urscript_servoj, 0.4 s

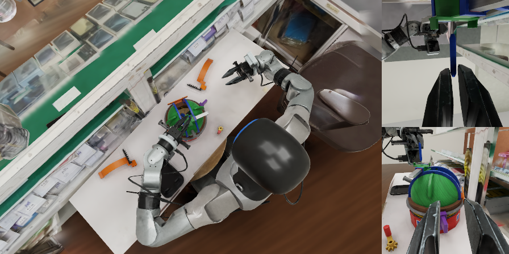R joints -25 -60 35 35 80 -30 91, 264 -180 159, 22 97 5, 97 -22 1, 21. L joints -36 78 -30 -31 111 -15 34, 240 26 205, 21 -95 -25, 98 20 3, 5. Camera 82 155 919, 18 -16 -97, -67 -74 0
servoj([-0.4304, -1.0399, 0.6148, 0.6055, 1.4022, -0.5258, 1.5804]) # right
rq_move(190) # right
servoj([-0.6282, 1.3664, -0.5222, -0.5475, 1.9456, -0.2581, 0.5885]) # left
rq_move(239) # left

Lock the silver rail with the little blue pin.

servoj([-0.4304, -1.0399, 0.6156, 0.6055, 1.4038, -0.5261, 1.5809]) # right
servoj([-0.6742, 1.4034, -0.6836, -0.5257, 1.9604, -0.1114, 0.5676]) # left
rq_move(255) # left
